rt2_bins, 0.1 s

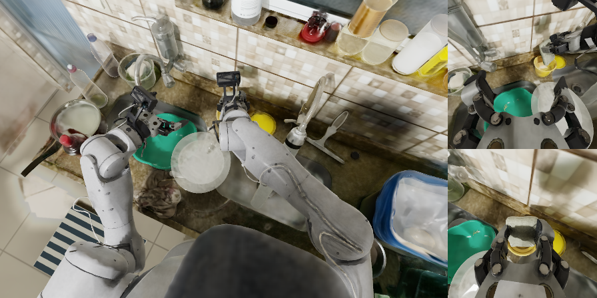R 598 199 157, 73 38 -56, 47 -88 2, 53. L 458 340 213, 93 -27 -26, -28 -96 -3, 121. Camera 175 41 872, 32 14 -94, 41 -91 0

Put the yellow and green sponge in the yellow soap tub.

0 128 128 119 128 128 128 228 128 128 128 128 128 128 0
